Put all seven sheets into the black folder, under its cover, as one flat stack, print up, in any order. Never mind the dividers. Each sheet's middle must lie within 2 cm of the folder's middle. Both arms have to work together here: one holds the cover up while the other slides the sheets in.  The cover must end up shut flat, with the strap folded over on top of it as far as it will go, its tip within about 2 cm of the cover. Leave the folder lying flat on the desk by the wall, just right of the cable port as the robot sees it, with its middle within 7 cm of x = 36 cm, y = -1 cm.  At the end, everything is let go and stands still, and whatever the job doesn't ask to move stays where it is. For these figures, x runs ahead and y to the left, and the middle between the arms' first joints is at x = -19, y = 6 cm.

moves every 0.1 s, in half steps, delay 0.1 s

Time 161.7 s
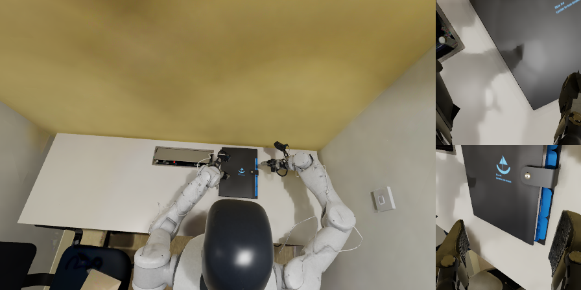C565 R570801361440577521578562495080e618726275 L506806353527587541583500444100e438770270

hold
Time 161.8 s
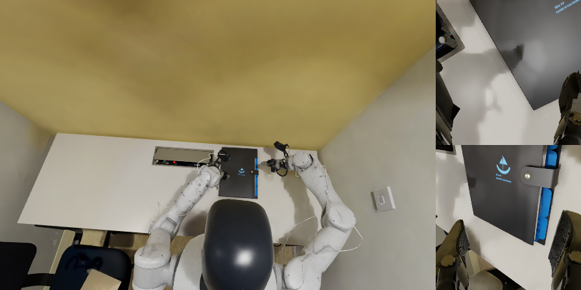C565 R570801361440577521578562495080e618726275 L506806353527587541583500444100e438770270

done
